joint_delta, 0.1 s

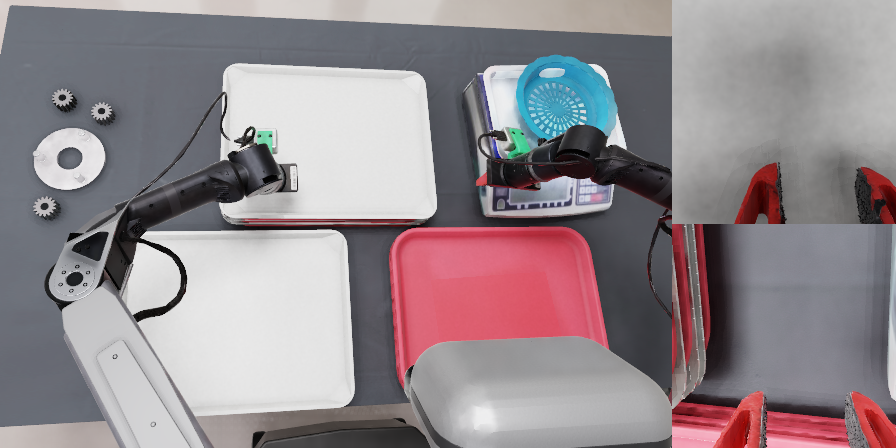R joints 31 136 -81 -10 -70 60, 500 -233 135, 15 20 -97, -3 -98 -21, 24. L joints -27 145 -82 27 70 -67, 526 194 99, 29 -12 -95, -2 -99 11, 24. Camera 183 206 1010, 27 -14 -95, -7 -99 13

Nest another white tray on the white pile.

R502525468506501491501 L494503474489495523501
